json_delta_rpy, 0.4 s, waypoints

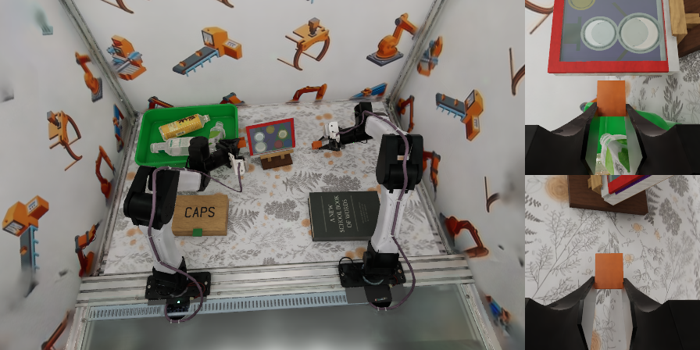R 473 -212 72, 17 86 -47, 91 5 41, 25. L 463 103 113, 57 -79 -22, -45 -8 -89, 25. Camera -193 27 950, 52 -1 -85, -5 -100 -2

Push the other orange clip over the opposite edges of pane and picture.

{"right": {"position": {"x": 26.5, "y": 36.8, "z": 64.8}, "rotation": {"roll": 0.5, "pitch": -35.3, "yaw": 5.3}, "grip": 0.00}, "left": {"position": {"x": 0.0, "y": 0.0, "z": 0.1}, "grip": 0.00}}
